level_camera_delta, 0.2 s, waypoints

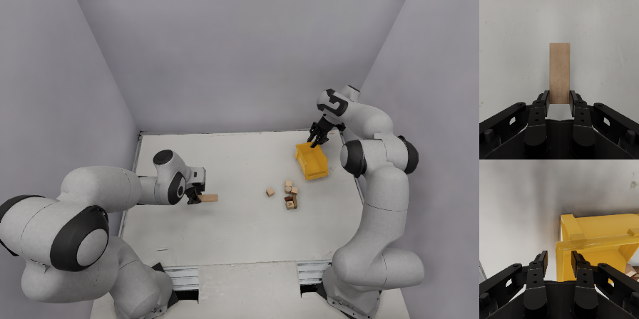R 384 1091 827, -40 89 -24, 24 -16 -96, 34. L -171 1037 490, 23 97 2, 3 2 -100, 28. Camera 1168, 1 84 55, 100 -1 0

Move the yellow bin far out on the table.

R505492503500500500501 L500500500500500500472
